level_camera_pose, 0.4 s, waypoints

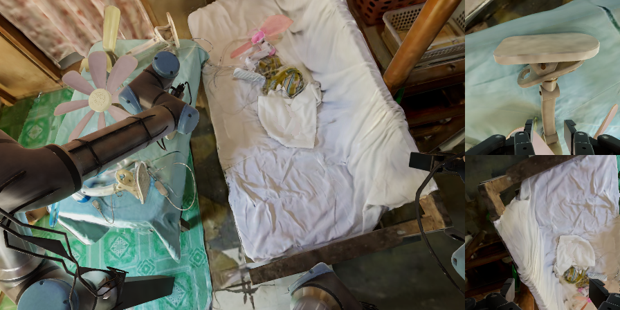R 362 525 194, 3 89 46, -99 -2 11, 88. L -363 874 580, -47 87 18, -36 0 -93, 40. Camera 1027, -6 92 38, 100 6 0
R591631298503589546401498511088 L409718395453587518464500407040

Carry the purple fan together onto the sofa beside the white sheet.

L399744396458590514468500405061
